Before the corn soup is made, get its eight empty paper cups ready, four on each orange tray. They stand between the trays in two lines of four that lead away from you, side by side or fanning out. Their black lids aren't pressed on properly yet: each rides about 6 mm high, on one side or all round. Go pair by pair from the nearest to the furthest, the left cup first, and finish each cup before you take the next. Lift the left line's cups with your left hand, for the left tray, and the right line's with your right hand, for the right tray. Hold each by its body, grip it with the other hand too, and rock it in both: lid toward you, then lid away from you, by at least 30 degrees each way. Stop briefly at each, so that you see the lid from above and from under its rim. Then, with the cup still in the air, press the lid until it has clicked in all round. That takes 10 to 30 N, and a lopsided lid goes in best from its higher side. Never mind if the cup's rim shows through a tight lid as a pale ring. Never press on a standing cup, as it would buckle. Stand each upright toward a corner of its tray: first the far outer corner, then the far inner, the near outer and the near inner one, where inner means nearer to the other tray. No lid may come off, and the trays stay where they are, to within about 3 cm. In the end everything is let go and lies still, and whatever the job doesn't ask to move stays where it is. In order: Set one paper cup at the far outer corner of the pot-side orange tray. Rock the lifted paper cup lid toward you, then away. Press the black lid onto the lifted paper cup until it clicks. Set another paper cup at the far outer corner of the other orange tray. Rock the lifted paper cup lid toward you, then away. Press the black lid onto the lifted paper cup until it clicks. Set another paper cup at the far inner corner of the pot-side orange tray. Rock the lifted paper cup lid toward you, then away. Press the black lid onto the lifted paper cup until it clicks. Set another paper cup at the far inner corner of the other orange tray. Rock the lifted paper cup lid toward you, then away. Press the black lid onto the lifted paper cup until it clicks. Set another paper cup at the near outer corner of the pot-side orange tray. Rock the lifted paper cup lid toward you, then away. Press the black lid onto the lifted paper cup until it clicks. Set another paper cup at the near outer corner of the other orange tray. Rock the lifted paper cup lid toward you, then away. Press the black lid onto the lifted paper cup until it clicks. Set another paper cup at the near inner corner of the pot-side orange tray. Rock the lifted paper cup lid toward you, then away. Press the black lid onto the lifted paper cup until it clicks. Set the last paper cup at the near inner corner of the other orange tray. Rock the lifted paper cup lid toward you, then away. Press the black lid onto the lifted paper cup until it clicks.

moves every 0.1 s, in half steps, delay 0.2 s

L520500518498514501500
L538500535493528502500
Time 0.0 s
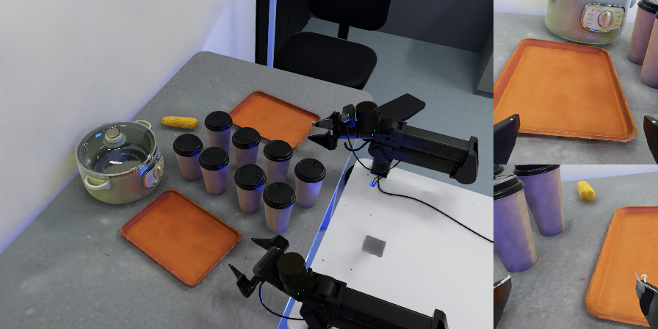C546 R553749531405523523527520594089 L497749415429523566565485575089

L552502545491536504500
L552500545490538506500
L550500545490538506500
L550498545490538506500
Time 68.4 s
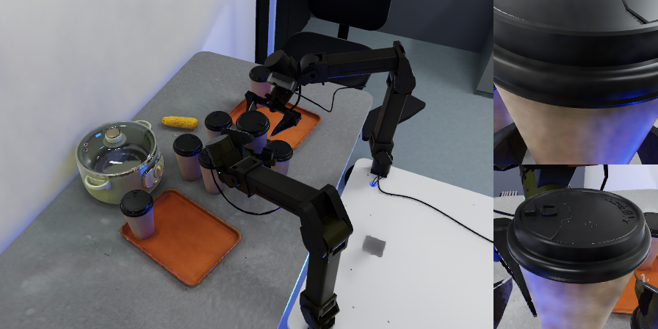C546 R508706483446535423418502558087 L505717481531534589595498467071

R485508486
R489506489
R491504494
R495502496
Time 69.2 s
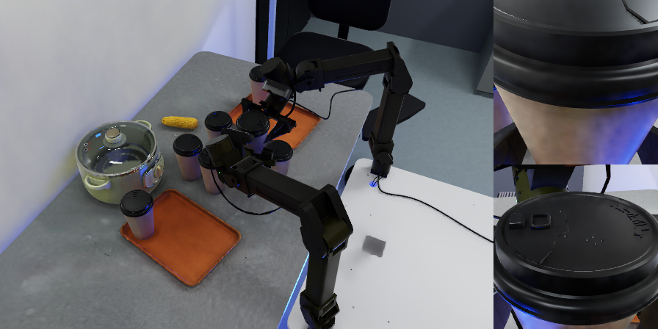C546 R504708479446534423419502558078 L505717481531534589595498467071

R500500500500500500460
R502500501504500509490 L499498502504500509490
R502500499509500519490 L497498503509500519490
R502500499516500531490 L493496504516500531490
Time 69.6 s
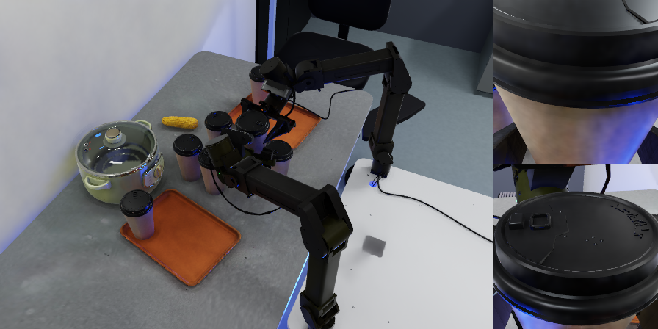C546 R504708479446534423418501558078 L505717481531534589595498468071

R502500499521500539490 L490496506521500539490
R504500499522500541490 L490494506521500543490
R504498499523500544490 L490492506523500544490
R502500499523500544490 L490492506523500544490
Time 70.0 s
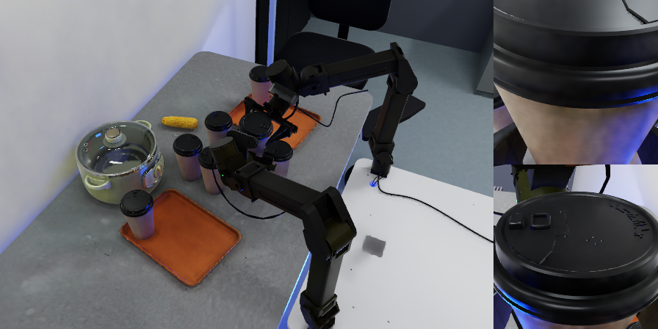C546 R505708479439530426420478557078 L504717482524531592593521469071

R502500499523500544490 L492492506523500544490
R502500499519500536490 L493490504519500536490
R502498499516500531490 L495490503516500531490
R502500499510500517490 L497492503509500519490
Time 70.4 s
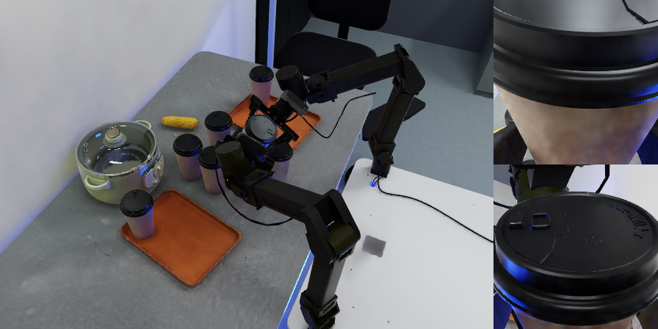C546 R506709478433523430429452552078 L503717483517524596584547473071

R500500500506500508490 L499496502506500510490
hold
hold
hold
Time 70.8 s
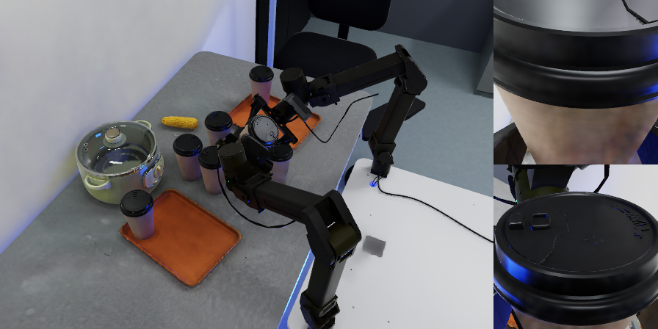C546 R506708478431521430433445550078 L502716483515521597580555475071

hold
R500502500494500486490 L502502499493500488490
R498500501488500474490 L505502497486500475490
R498500501481500464490 L507506496481500464490
R498504501479500457490 L509510496479502457490
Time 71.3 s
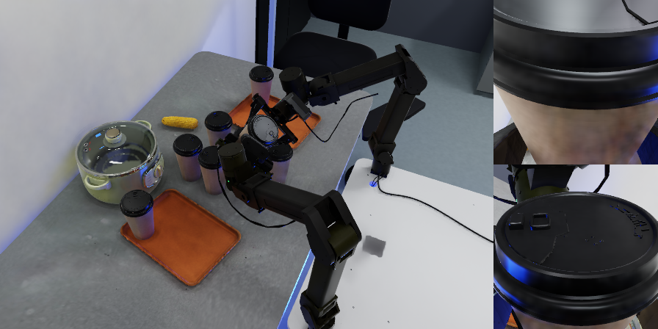C546 R506708478432523430430449551078 L502715483516523596583550474071

R497506503477502454490 L509510496477502454490
R498504501477500454490 L512508495477502454490
R498504501477500454490 L512506495477500454490
R499506502477500454490 L512506495477500454490
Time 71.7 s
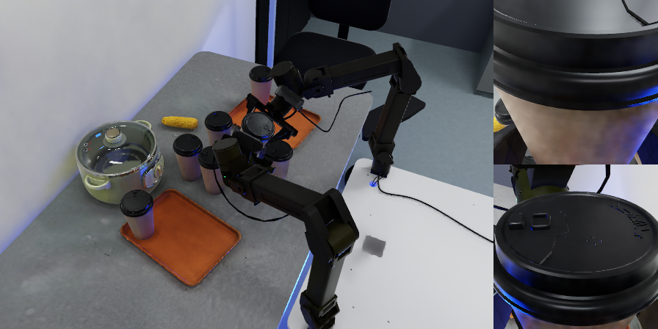C546 R505707479439530427421475556078 L503716482523530593592525470071

R499506502477502456490 L512506495477502454490
R498506501477502456490 L512504495477500454490
R496504501477500456490 L512502495477500454490
R495504503477500456490 L510500494479500455490
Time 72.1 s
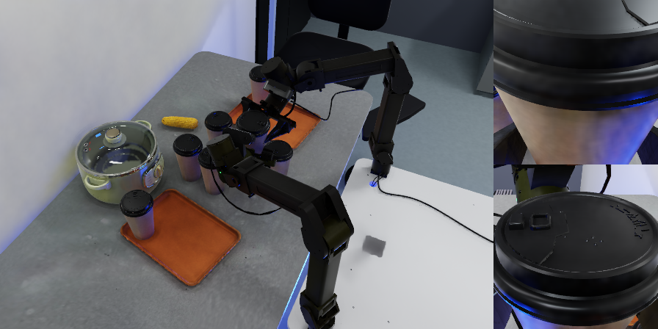C546 R504707479446534423418500557078 L505717482530535589595499468071

R495504503477502456490 L509498496479500455490
R498504501477502454490 L509496496479500455490
R498502501477502456490 L509494496479500455490
R496504501479500457490 L509496496479500457490
